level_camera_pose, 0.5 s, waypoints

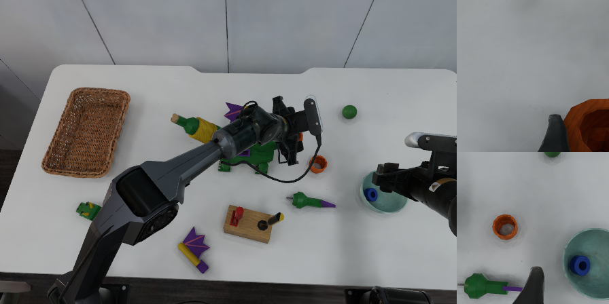R 330 584 240, 3 79 61, 99 4 -10, 74. L 152 698 398, 48 79 38, 20 32 -93, 58. Camera 855, -2 90 44, 100 3 0
R582646310503579561599504490074 L538674349548579538520532407058

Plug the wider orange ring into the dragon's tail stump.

L536676349548579538519532407016
